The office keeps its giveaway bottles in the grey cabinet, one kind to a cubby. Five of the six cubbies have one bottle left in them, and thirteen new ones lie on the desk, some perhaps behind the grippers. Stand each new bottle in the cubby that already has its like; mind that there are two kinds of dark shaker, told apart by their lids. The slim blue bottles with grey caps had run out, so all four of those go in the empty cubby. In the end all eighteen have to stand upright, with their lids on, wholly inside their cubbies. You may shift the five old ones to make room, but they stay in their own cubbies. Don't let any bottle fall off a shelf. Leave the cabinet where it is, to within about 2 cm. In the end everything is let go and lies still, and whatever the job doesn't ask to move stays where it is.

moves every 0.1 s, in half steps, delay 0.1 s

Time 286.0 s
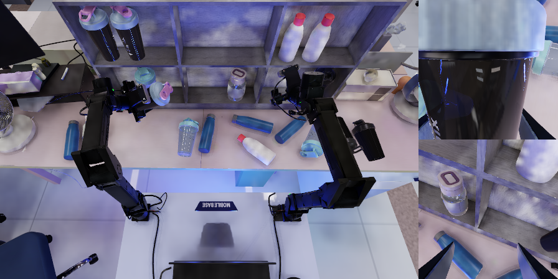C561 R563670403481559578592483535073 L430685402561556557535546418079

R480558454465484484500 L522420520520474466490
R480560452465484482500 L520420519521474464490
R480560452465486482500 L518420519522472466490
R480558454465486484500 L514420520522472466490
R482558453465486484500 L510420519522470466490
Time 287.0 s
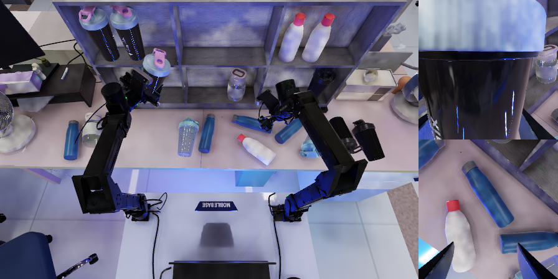C561 R554694382487593533577488563073 L441659408548511587583527451079

R482558446463486481500 L504414517527470465490
R485552449467488484500 L503414515527470465490
R488544456474490488500 L501420515524472469490
R492538463478492491500 L497432512520478474490
R493532470481494492500 L495438511519482480490
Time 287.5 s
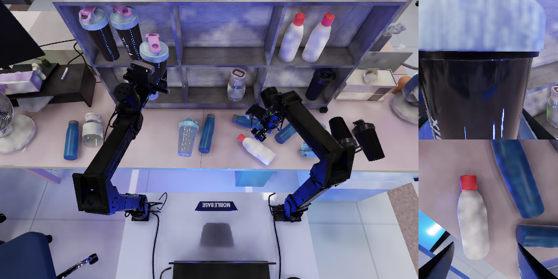C561 R550705372496599511569495572073 L445647411531492595595510469079

R496526474485496494500 L494438509518484486490
R495522476489496495500 L495442505517486488490
R497518479491496496500 L493448503515490489490
R496516481491498496500 L493452503514490491490
R498516483491498496500 L493452503514490491490
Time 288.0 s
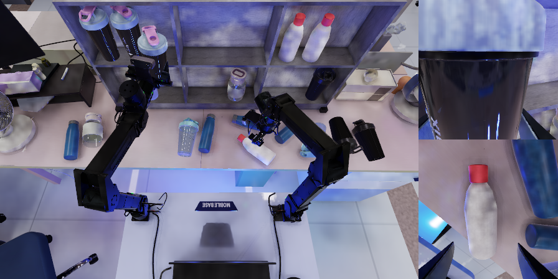C561 R548709368499600504567498575073 L447641413524486596597503477079

R498516481491498496500 L495452503514490491490
R500516482491498496500 L493454503514492491490
R501510486492498498500 L492458500514492493490
R502508490494500499500 L490464498514494495490
R502506490 L490466498511494496490
